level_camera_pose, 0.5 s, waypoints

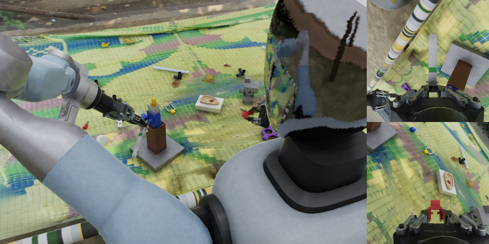R 220 758 895, -39 64 66, 32 -58 75, 26. L -123 667 752, 63 73 26, -74 45 50, 16. Camera 883, 0 66 75, 100 0 0
R555690474461564566532442575026 L469667438563573526426545550016

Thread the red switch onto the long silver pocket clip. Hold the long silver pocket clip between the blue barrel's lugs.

R556684467453550573523427565000 L487659440575558531434563541000
